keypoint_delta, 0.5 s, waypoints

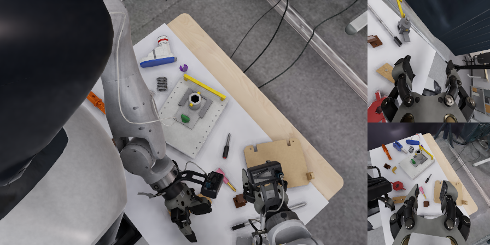R 176 880 121, -22 53 82, 97 0 26, 54. L 38 943 -15, 55 46 -70, -33 -65 -68, 81. Camera 1115, 0 96 26, 100 0 0

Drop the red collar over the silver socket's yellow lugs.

R500500501495499498504499501 L464528532382622534464543536
